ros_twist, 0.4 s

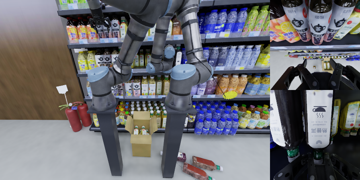R 542 -274 171, 98 -20 5, 20 98 0, 31. L 376 287 310, 49 -1 -87, -1 -100 0, 88. Camera -561 -11 256, 90 6 -43, 5 -100 -4

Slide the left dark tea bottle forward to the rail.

right_twist: {linear: {x: -0.001, y: -0.001, z: -0.007}, angular: {x: 0.01, y: 0.07, z: 0.01}}
right_gripper: {position: 0.015}
left_twist: {linear: {x: 0.000, y: 0.000, z: 0.000}, angular: {x: 0.00, y: 0.00, z: 0.00}}
left_gripper: {position: 0.088}
